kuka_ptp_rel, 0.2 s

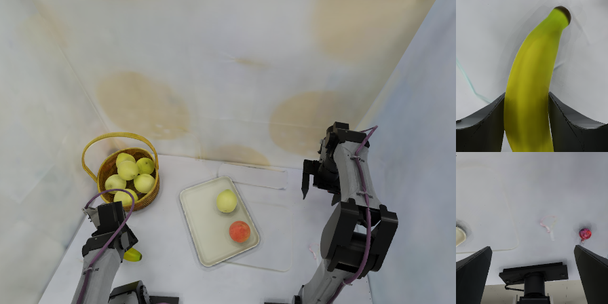R joints -12 106 97 -78 0 0, 315 -295 157, 5 -1 -100, -20 -98 0, 85. L joints 18 53 26 -34 -20 -22, 167 335 53, 32 47 -82, 74 -67 -9, 40. Camera -60 -34 850, 62 4 -78, 5 -100 -1

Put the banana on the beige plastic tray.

R: GRIP(87.0)
L: PTP_REL {A1 -10.11, A2 0.25, A3 2.33, A4 -7.13, A5 -2.76, A6 -7.26}
L: GRIP(0.0)
